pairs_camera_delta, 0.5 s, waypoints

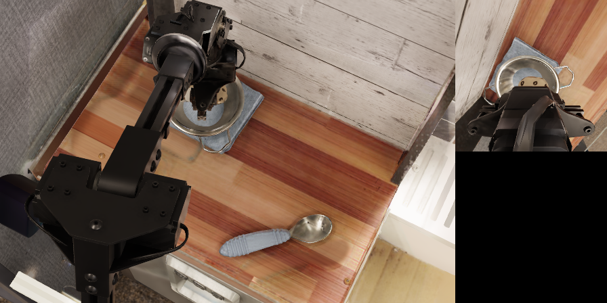R -27 -71 884, -1 36 93, -2 93 -36, 22. Camera 864, 0 -37 -93

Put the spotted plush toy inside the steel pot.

position x=-1 y=+7 z=+28 rotation rx=+0.2 ry=-0.3 rz=-1.1 grip=-22
